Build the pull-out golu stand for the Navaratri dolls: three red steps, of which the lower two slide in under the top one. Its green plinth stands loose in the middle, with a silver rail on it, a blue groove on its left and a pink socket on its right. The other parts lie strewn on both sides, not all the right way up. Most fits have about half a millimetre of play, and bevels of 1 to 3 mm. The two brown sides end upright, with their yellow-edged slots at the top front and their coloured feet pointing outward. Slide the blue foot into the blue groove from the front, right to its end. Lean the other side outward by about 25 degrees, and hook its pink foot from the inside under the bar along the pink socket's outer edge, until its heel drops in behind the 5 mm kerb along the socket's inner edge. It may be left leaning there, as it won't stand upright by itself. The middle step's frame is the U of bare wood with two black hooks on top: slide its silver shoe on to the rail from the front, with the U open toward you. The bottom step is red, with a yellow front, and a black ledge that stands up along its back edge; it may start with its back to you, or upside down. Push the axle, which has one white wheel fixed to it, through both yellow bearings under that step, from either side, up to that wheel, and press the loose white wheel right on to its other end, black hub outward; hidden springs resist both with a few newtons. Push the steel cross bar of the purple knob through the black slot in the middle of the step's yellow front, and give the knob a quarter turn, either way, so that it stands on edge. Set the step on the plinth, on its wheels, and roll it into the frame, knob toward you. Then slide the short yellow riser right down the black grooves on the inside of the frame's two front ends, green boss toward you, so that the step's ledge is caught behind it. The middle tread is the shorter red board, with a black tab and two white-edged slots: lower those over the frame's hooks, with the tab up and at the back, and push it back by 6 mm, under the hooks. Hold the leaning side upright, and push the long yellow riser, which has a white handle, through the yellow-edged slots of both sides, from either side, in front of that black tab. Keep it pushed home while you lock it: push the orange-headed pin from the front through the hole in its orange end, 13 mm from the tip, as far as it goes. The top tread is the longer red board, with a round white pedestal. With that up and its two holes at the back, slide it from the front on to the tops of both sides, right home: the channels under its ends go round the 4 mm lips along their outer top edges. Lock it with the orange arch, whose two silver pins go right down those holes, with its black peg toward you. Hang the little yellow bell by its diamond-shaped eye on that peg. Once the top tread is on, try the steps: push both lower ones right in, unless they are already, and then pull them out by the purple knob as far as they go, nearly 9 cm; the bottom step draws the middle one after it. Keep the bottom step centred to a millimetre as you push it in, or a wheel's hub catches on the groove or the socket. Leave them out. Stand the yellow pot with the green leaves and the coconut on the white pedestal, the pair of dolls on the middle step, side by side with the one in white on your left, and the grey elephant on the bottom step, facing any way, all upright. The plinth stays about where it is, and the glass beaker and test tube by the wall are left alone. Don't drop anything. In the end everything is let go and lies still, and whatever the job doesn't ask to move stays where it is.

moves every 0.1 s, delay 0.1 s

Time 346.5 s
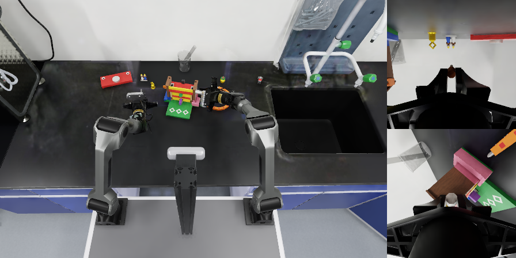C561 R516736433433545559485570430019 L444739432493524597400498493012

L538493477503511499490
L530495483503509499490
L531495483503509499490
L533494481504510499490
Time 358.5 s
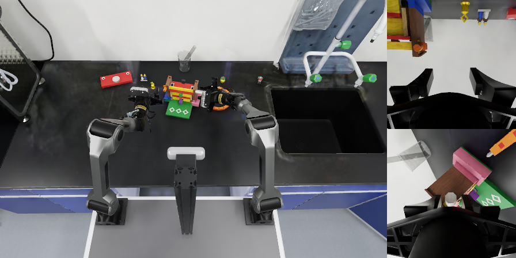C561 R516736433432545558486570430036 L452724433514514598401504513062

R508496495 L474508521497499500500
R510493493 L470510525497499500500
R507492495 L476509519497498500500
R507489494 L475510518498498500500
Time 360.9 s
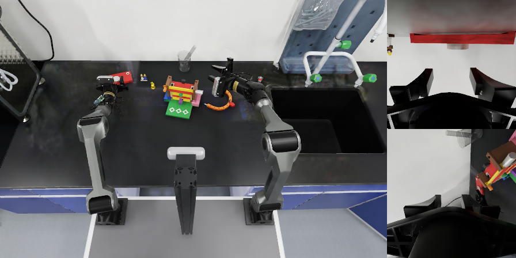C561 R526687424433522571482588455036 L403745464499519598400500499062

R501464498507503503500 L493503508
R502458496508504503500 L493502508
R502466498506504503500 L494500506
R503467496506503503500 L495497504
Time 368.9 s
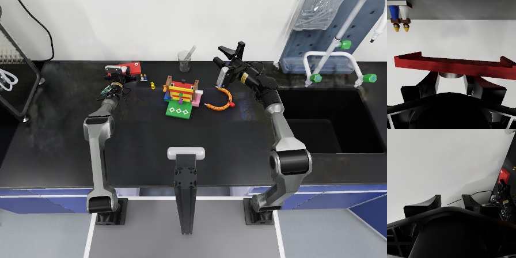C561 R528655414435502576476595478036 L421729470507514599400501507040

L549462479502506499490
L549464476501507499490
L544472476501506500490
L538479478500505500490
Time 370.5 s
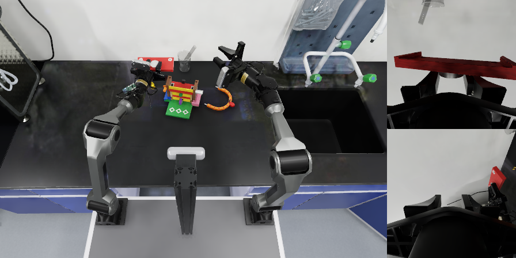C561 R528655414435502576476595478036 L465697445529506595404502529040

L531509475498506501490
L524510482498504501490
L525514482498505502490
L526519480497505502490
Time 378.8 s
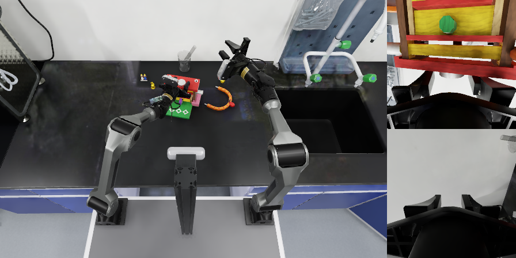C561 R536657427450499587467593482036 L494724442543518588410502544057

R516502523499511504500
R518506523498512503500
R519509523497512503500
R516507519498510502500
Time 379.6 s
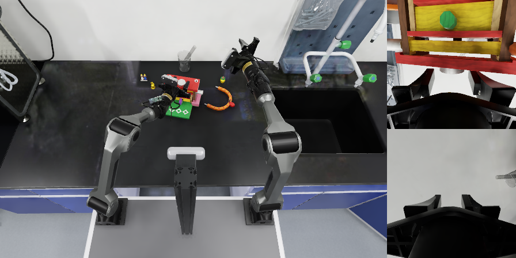C561 R553671442481510598454587482036 L493722441543518588410502544057

R509513511495506500500 L494481487
R506508508496505499500 L494484488
R504508507496504499500 L494477489502500500500
R502508505496503499500 L494470489503500499500
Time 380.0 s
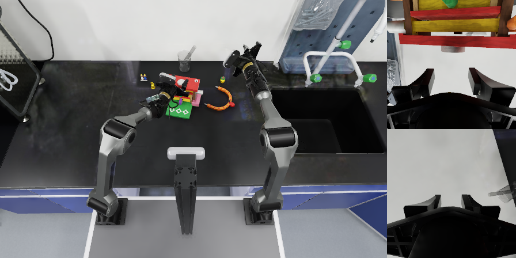C561 R559682446493523597448582477036 L492715438544517588410502544057

R502509506496502499500 L494464488504500498500
R500510504495501499500 L494460489506500498500
R498510503495500499500 L495460490506500498500
R498509502495500499500 L495462491506500498500
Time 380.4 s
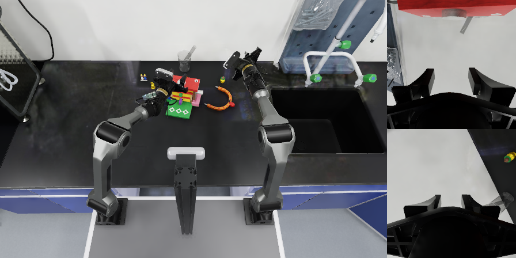C561 R563695448500539592443576468036 L490699434544508589410502544057

R496498502 L496474493504500498500
R495495502500498497500 L497477494504500498500
R494494502500497498500 L497476494504500498500
R493497502499497498500 L497471494506500498500
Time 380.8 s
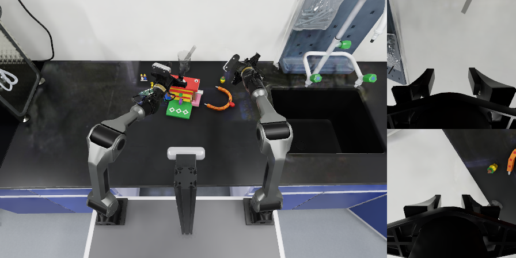C561 R564704447503550586440570461036 L490688432544501590410502544057

R494499502499497498500 L498466493507500497500
R493502501498497498500 L497463492507500497500
R492504500497496499500 L497458490508500497500
R491505500496496499500 L496456490509500496500
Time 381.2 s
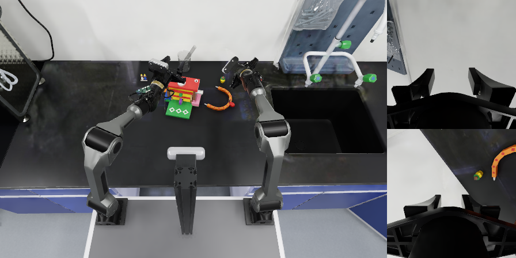C561 R563713445501561579437562453036 L488676430544493589410502545057

R492498501499496498500 L497467493507500497500
R491498501499496499500 L497470492507500497500
R490499500499495499500 L496468490507500497500
R488503499497494500500 L495462487508500497500
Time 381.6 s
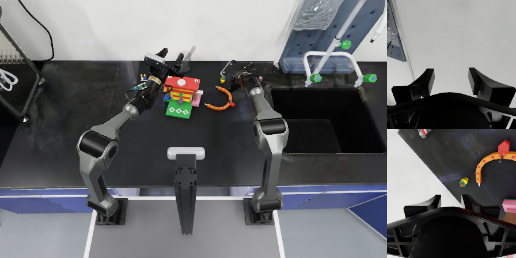C561 R560722443498571571435553445036 L487664426544484588411501545057

R490498500499495499500 L496470490507500497500
R489498499499494500500 L496470489507500497500
R488500498498494501500 L495470488507500497500
R486503497497493501500 L494467486507500497500
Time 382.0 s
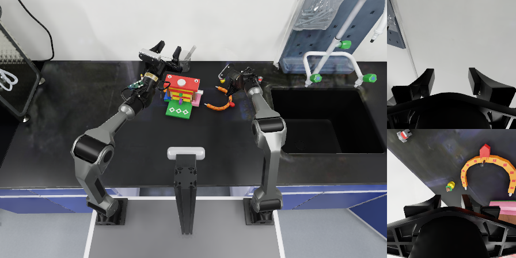C561 R556729440492578562434542438036 L485652422543475587411501545057

R490498499499495500500 L496475490505500498500
R486502497498494501500 L494477489505499498500
R481506494495492503500 L492478487505499498500
R482504495497492503500 L494484490504499499500
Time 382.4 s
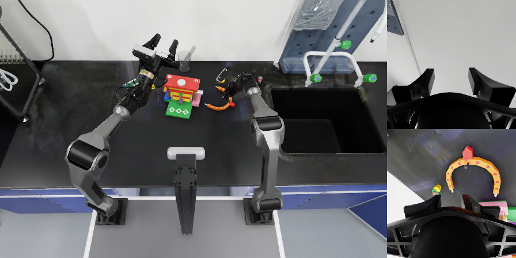C561 R551735436484584552435531431036 L483639416542466584411500545057

R479506492495490504500 L494485490503499499500
R476508490494490506500 L494487490503499499500
R479504493496491505500 L496493494
R479505492496491505500 L497498497500500500500
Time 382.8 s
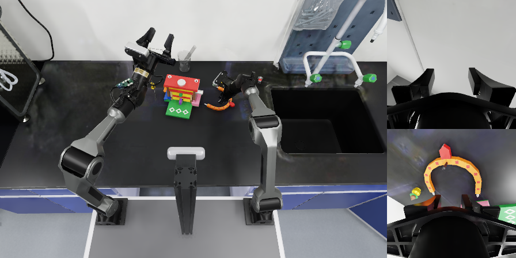C561 R544742432472588540438515423036 L480629410541459581410500545057

R479505492497491505500 L499503501499500500500
R482502492498492505500 L501507504
R483501494499492504500 L503512507497500501500
R485499495500493503500 L504516509497500502500
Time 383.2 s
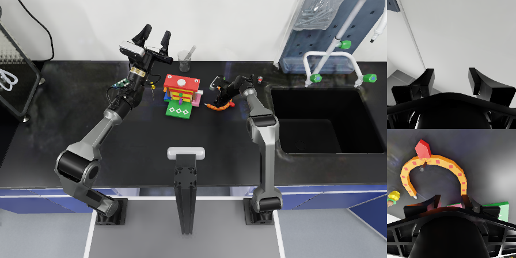C561 R538748429463588531442505418036 L478625407540456580411500545057

R486498496500494502500 L505518511496500502500
R488497496500494502500 L505518512496500502500
R491494497501495501500 L505518512496500502500
R492494498502496501500 L505518512496500502500
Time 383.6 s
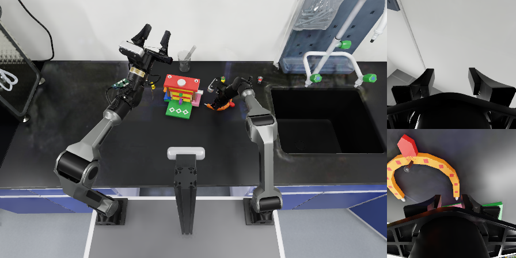C561 R535751427459587526445499416036 L478625407540455580411500545057

R493494499502496501500 L505517511496500502500
R492494498502496501500 L504515509497500502500
R492495498502496500500 L503510506
R493493498502496500500 L501505503
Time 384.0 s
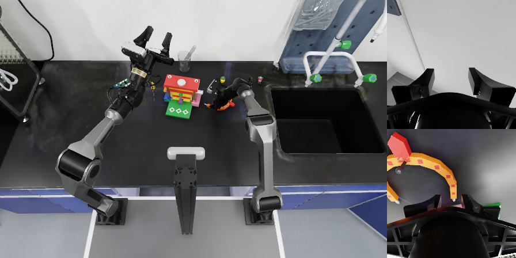C561 R534753427457587524446497416036 L480629409541459581411500545057

R495491499503497500500
R496489499503497499500
R497488499503497499500
R498488499503498499500
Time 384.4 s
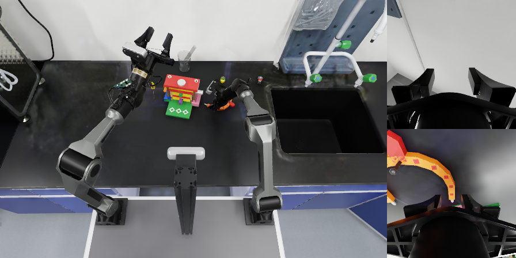C561 R533754427456587524447496415036 L480629409541459581411500545057

R498488499503498499500
R498489500503498499500
R499491499502498499500
R500496499
R502499499
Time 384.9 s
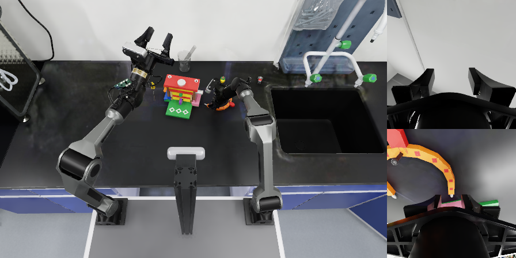C561 R532750427456586525449499414036 L480629409541459581411500545057

R501501499
hold
hold
R500508500
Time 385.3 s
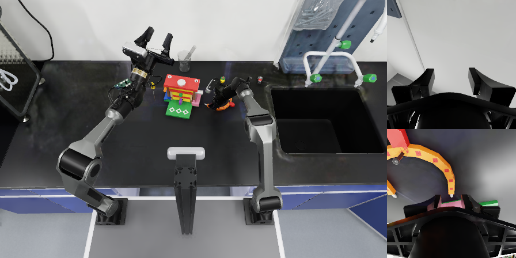C561 R532751427456586525449499414036 L480629409541459581411500545057

R500515501500501500500
R498519503
R496521506
R495519507501502500500
R495516508502502501500
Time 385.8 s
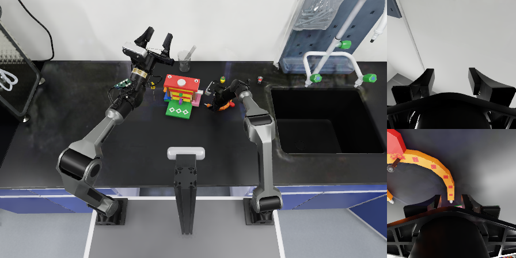C561 R532756426457587524449499414036 L480629409541459581411500545057

R495511508503502501500
R496510507
R498508505
R498507504
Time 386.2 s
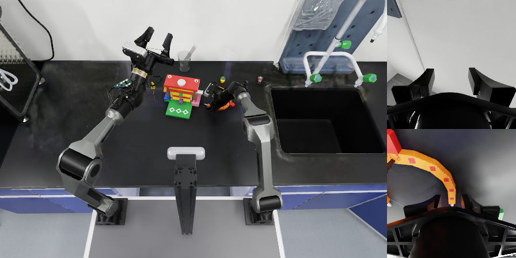C561 R531758428457586526449501414036 L480629409541459581411500545057

R499506501499500501500
R498505500
R498504500499500501464
R498503501499500501464
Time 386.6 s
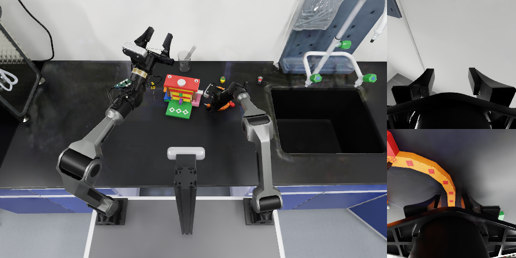C561 R531759428457586526449500414021 L480629409541459581411500545057

R499502501499500501479
R499502501499501501489
R499502502500501501489
R499502502500501501489
R500493502
R502485502500501500490
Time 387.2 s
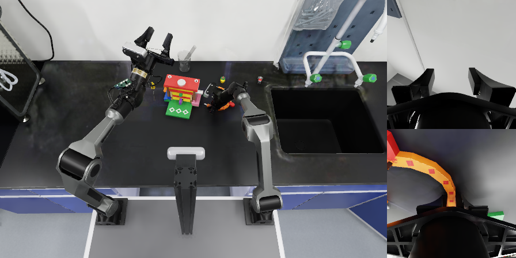C561 R530759428457586526449500414013 L480629409541459581411500545057

R500481501
R500477501501501500490
R500480502
R500484503
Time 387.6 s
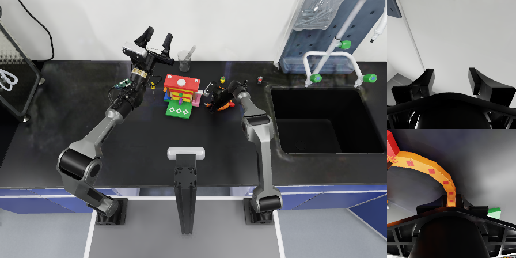C561 R530756427456587524449497414013 L480629409541459581411500545057

R500488503
R501490503
R500492503
R500494502
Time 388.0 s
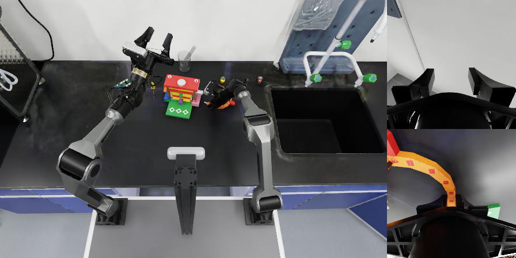C561 R530754427457587525449499414013 L480629409541459581411500545057

R500497501
hold
hold
hold
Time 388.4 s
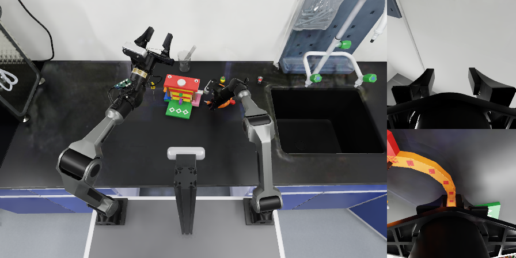C561 R530753427457586525449499414013 L480629409541459581411500545057

hold
R499497496500497498490
R498494492501494496490
R497485488503489493490
R497477485505486490490
R499474481505483487490
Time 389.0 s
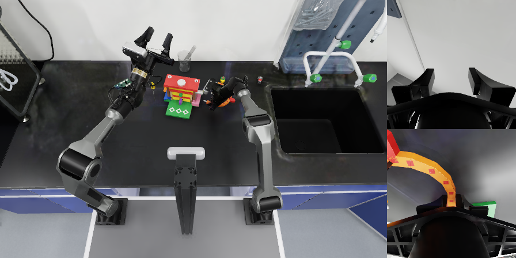C561 R529748426459588525456505410013 L480629409541459581411500545057

R500475479506482486490
R502478478506482484490
R503481479506482484490
R504484481506482483490
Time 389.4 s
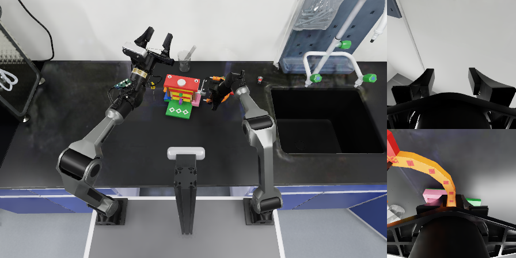C561 R529737420468591525477518404013 L480629409541459581411500545057

R505486483506482482490
R506488485506483482490
R506490487506483482490
R507490490507483481490
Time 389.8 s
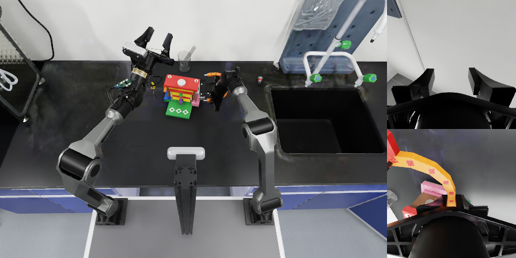C561 R529729415478594528500528404013 L480629409541459581411500545057

R507491493507483481490
R507489497509483481490
R507487501510484481490
R508487504510484480490
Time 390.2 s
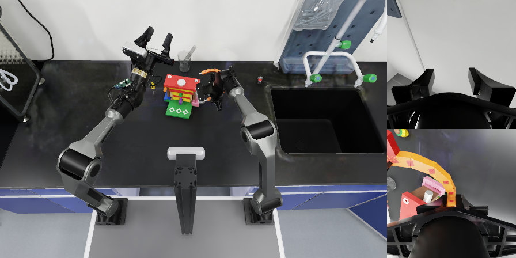C561 R529722414488593534523536409013 L480629409541459581411500545057

R508488506510484479490
R506486510512484479490
R504483514513484480490
R503480517514485480490
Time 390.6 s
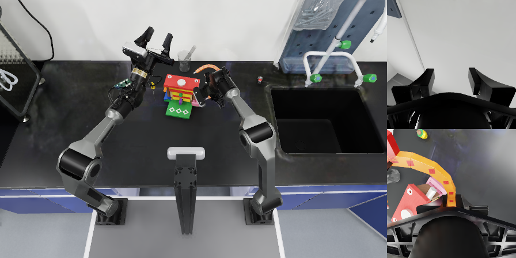C561 R530716414498591541545538419013 L480629409541459581411500545057

R502479520515485480490
R501482522515485479490
R500483524515485478490
R499482527516485478490
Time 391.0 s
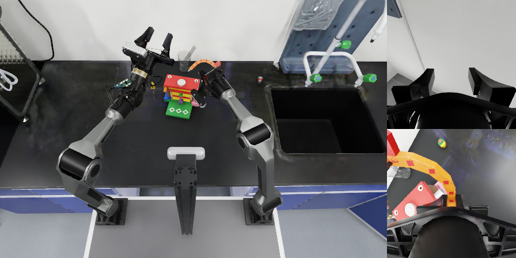C561 R529710417504586551561538431013 L480629409541459581411500545057

R497482528516485478490
R495483530516486477490
R493482531517486477490
R491483533518486476490
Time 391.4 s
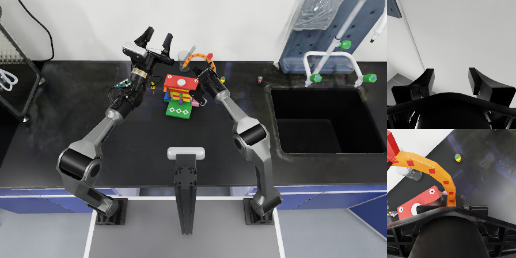C561 R526703424511576564579533448013 L480629409541459581411500545057

R489483534518486476490
R486486536518486476490
R483489537518486475490
R480500538516486476490
